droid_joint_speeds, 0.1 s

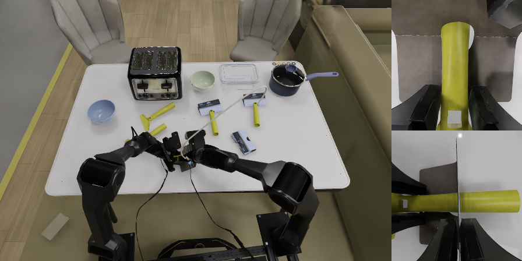R joints 45 106 -68 -26 32 59, 321 2 80, 45 19 -87, 19 -97 -12, 1. L joints -22 113 -63 -50 40 98, 338 72 24, 7 -53 -84, -98 -18 4, 23. Camera -86 27 906, 54 -4 -84, -6 -100 0

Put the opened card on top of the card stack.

[-0.03, -0.14, -0.22, 0.19, 0.42, -0.32, 1.00, 0.05, -0.20, -0.08, 0.22, 0.22, -0.24, 1.00]
